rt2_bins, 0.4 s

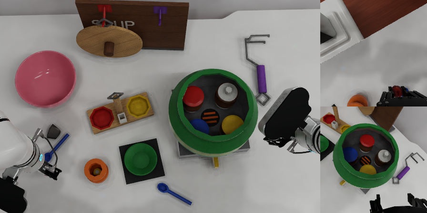R 339 -247 172, 41 13 -90, 73 -64 24, 61. L 274 263 64, 0 1 -100, 47 88 1, 23. Camera 99 11 1040, 31 -1 -95, -4 -100 0

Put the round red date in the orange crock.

0 128 128 128 128 128 128 0 128 85 142 128 128 151 177
